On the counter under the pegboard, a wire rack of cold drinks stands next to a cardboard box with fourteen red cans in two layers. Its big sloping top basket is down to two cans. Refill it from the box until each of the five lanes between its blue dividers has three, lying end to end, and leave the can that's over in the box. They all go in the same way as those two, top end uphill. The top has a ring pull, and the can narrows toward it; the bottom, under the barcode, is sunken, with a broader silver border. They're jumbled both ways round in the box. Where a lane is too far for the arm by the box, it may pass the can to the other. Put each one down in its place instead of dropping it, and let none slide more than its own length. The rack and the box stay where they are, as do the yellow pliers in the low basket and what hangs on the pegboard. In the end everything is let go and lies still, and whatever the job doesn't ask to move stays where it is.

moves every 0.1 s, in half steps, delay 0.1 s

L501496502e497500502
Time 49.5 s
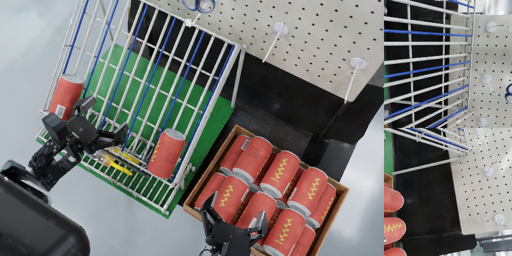C567 R525729308534508594592519465107e480695181 L452726362566507575575493434107e377698249

L500486504503502498500e489500509
L502470508505504497500e476500519
L506456513507506496500e465498531
L510442513509510492500e455496541
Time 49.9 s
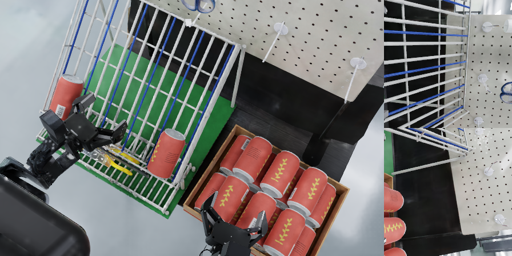C567 R525729308534508594592519465107e480695181 L452721363568503574574493433107e373698253

L513434511511512491500e447494551
L516430507509514492500e440488560
L522426501508516490500e435480567
L523426495506518491500e431472575
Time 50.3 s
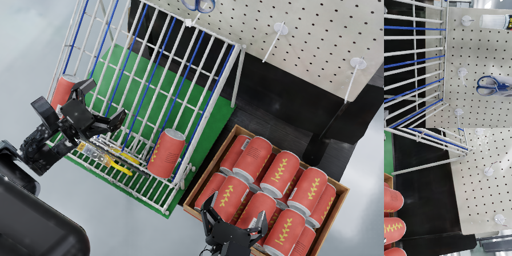C567 R525729308534508594592519465107e480695181 L455705365574493566566491425107e359694266

L523432488502522492500e428462581
L521440480497522495500e428450586
L519452477495522499500e429440587
L516462472490522503500e434428589
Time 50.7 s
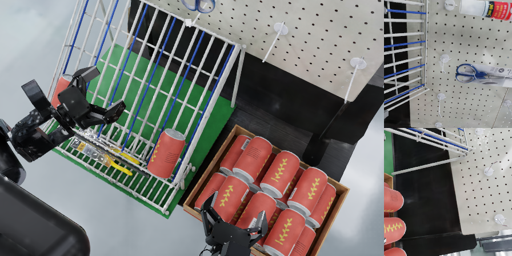C567 R525729308534508594592519465107e480695181 L458695362582492557555486418107e347685280

L508476471486520508500e439418588
L502490468483518510500e446406584
L491504470479514515500e454398582
L482518474477510521500e461390575
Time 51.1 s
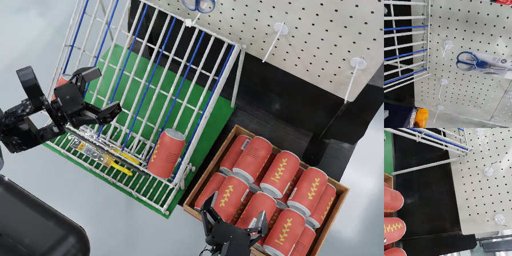C567 R525729308534508594592519465107e480695181 L457694357588508547547476415107e336665298

L470526478478506525500e470384567
L457534484476500531500e480380559
L444538489477496532500e488378549
L435538493479494534500e496380540
